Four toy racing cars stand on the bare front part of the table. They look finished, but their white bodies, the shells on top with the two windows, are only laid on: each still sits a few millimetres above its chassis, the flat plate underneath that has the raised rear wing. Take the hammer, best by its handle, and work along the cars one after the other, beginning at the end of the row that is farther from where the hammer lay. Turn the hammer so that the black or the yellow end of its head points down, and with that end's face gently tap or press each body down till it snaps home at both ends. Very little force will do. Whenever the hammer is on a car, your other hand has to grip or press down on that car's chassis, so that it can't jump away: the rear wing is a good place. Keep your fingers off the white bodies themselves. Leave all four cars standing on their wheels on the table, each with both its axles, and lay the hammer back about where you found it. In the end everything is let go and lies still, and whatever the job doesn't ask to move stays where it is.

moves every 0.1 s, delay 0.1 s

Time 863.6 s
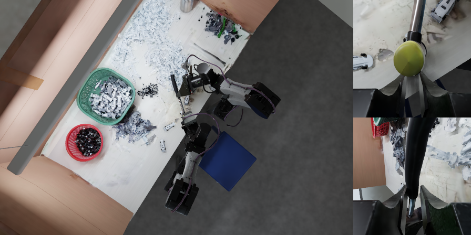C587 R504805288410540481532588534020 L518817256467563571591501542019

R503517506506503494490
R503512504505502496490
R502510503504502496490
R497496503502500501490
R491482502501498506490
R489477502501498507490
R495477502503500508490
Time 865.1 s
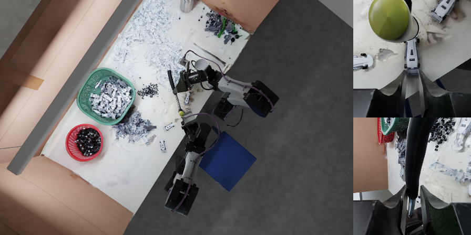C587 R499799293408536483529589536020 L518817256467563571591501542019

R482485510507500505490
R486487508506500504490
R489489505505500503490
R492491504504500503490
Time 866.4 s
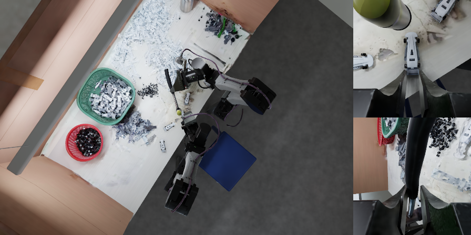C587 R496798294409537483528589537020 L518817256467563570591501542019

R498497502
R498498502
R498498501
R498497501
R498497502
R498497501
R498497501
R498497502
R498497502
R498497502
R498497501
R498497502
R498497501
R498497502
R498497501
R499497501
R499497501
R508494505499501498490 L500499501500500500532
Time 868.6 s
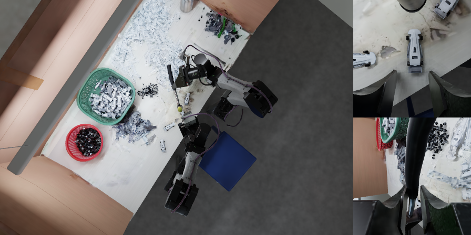C587 R500795300409539489533588535020 L517817255466565568591504541050

R526493512496505498490 L508472509499511499500
R528495515496506498490 L510472513499518499500
R525496513497506499490 L510475514499518498500
R525496516498506500490 L513471525503521497500
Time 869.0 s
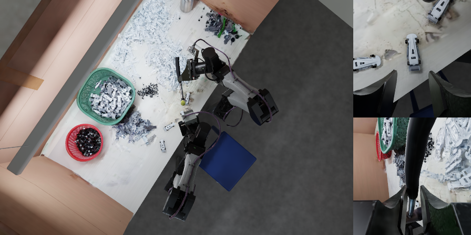C587 R508794309409541499539587530020 L517810256471566569594505534050

R525497517499506501490 L514471533505524497500
R522498515498505501490 L513475531506521497500
R520501516499503502490 L514475536507523497500
R518503515499501502490 L515476539507526497500
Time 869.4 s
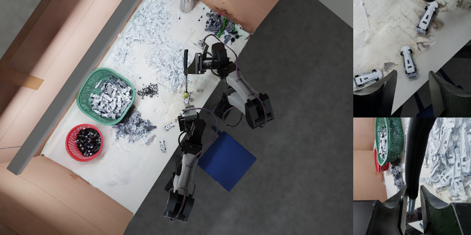C587 R515794317410542511543587526020 L518804261483567572598504519050

R516506516498501502490 L512478545507528497500
R513507516497501502490 L512480547507529497500
R506507505497499502490 L512484547508529497500
R503506499497499501490 L512486546509529498500
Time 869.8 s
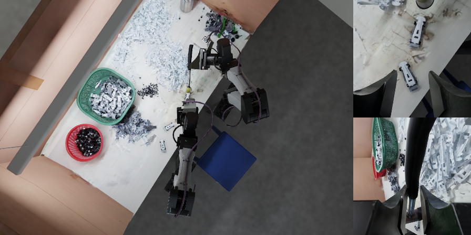C587 R520798325411543515546586521020 L517802270501569573600502497050

R500501495 L510492544510525498500
R501500494 L508497542510520498500
R501501494 L508503531509514498500
R501501494498499502490 L507503521508509498500
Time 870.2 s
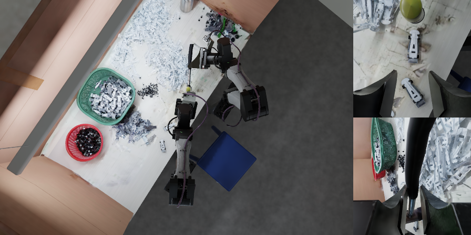C587 R520798325411543516546586522020 L517806277513569571598501481050

R501501494498498502490 L507501516507506498500
R501501493497498501490 L506503512506505498500
R501502493497498501490 L505508508504504498500
R501502492497498501490 L504510506503503498500
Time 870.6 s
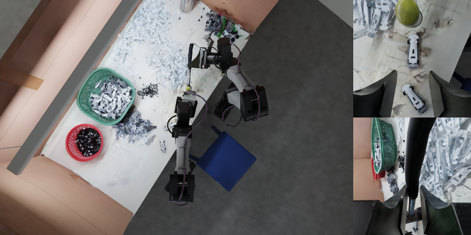C587 R520798326411542516545586523020 L518807278514568572598501479050

R502502493497499501490 L504509506503503497500
R502502493497499501490 L504508507503503497500
R502502493497499501490 L504506508504503497500
R502502493496498501490 L503504507503502498500
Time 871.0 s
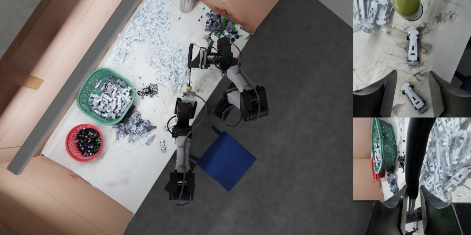C587 R520798326411542516545586523020 L517809277514569571598501479050

R502502493497499501490 L503502507503501499500
R501502492497498501490 L503502507503501499500
R501502492496498501490 L503502507503501499500
R501502492496498501490 L502502507503501499500
R501502492496498501490 L502502507503501499500
R501502492496498501490 L502501507503501499500
R501502492496498501490 L502501507503501499500
R501502492497498501490 L502501507503501499500
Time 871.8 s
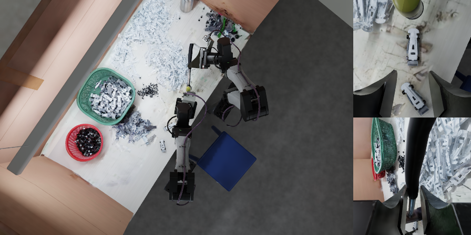C587 R520798325411542516545586523020 L517810277514570570598501479050

R501502493497499501490 L503502507503501499500
R502503494497499500490 L503502507503501499500
R502503495 L503501507503501499500
R502503495 L502501507503501499500
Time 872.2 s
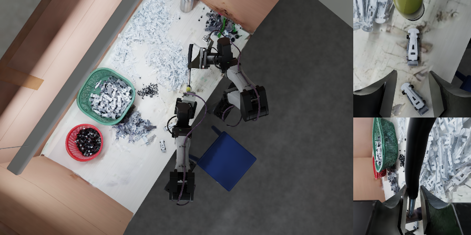C587 R520798325410542515544587523020 L517810277514570570598501479050

R502503496 L502501507503501499500
R501503496 L502501507503501499500
R501503496 L502501507503501499500
R501502496 L502500507503501499500
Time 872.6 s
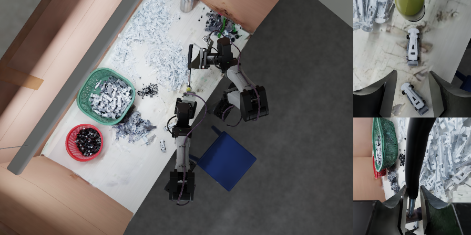C587 R520798325410542515544587522020 L517810277514570570598501479050

R502502496 L503500506503501499500
R501503496 L502499504503501499500
R501502496 L502499503
R501502497 L502500502
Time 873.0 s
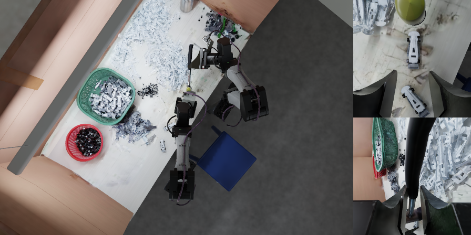C587 R520798325410542514544587522020 L517810278514569571598501479050

R501502497 L503499503
R501502497 L502499502
R501502497 L502499502
R501502496 L502499502
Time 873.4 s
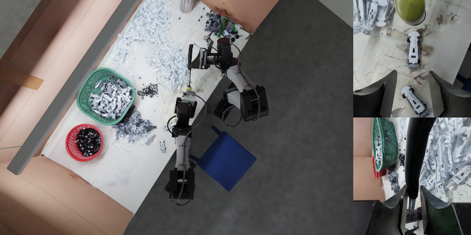C587 R520798324410542514544587522020 L517810278514568572598501479050

R501502497 L502499502
R501502497 L502499502
R501502497 L502503502
R501502497 L501506501500501499500
R501502497 L501511501
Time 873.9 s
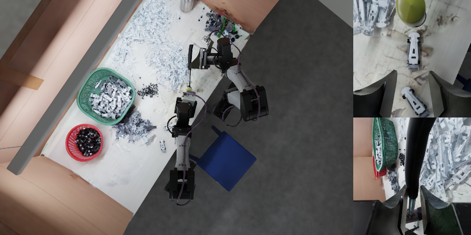C587 R520798324410542514544587522020 L517810279514568572598501479050

R501502497 L501512502500502499500
R501502497 L501509502
R501502498 L501507503501502499500
R501502498 L502506504502502499500
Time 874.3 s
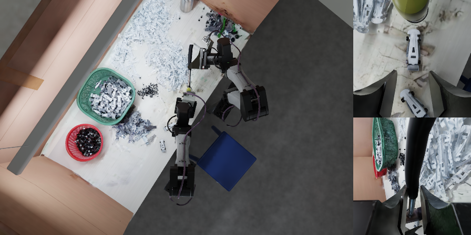C587 R520798324410542514544587522020 L518814278515569571598501479050

R501502498 L502507503
L501509502
L501508502
L501504502
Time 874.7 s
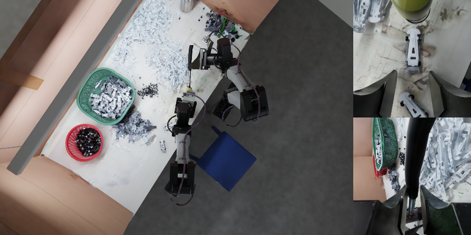C587 R520798324410542513544587521020 L518817279515569571598500479050

L501501502
L501499502
L501499502
hold
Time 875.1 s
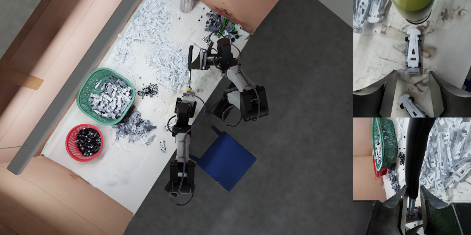C587 R520799324410542513544587521020 L518818279515568572598500479050

hold
L500500500500501500462
L500500499500500500462
L500500499500500500477
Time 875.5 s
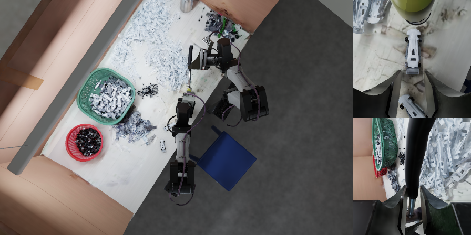C587 R520799324410542513544587521020 L518818279515568572598500479027

L500500499500500500494
L500500499500500500494
L500500499500500500494
R496499497499498500490 L500500499500500500504
R492498494498495500490
R488502489494492499490
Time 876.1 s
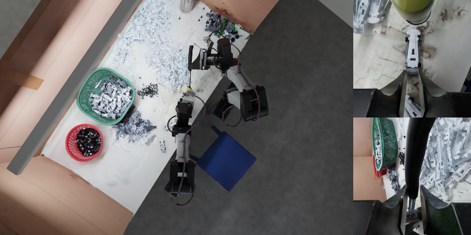C587 R520799323410542513544587521020 L518818279515568572598501479019

R485505484491489498490
R483506484490487498490
R483503488491487498490
R482502491493488499490
